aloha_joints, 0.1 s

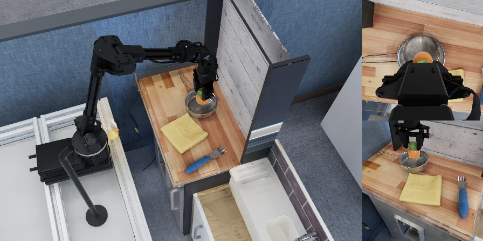R joints 14 19 8 0 59 1, 348 86 83, 2 -1 -100, 23 -97 2, 31. Camera 98 -537 959, 15 52 -84, 96 -28 0
[0.244, 0.335, 0.135, -0.007, 1.032, 0.020, 0.63]

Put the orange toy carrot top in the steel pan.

[0.245, 0.365, 0.167, -0.006, 0.979, 0.019, 0.00]
